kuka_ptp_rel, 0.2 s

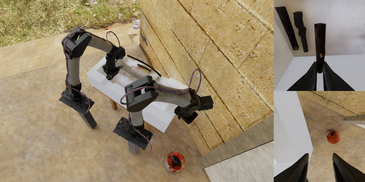R joints -52 87 57 -53 -5 -36, 181 -424 547, 14 -5 -99, -28 -96 1, 43. L joints -17 110 61 -52 3 -8, 253 124 459, -21 1 -98, -14 -99 2, 10. Camera -252 -374 1401, 45 26 -85, 50 -87 0

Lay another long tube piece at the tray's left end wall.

R: PTP_REL {A1 5.43, A2 -2.76, A3 -0.31, A4 -2.04, A5 0.10, A6 1.38}
R: GRIP(43.8)
L: PTP_REL {A1 0.05, A2 0.29, A3 -0.72, A4 1.19, A5 -0.21, A6 -0.58}
L: GRIP(6.2)
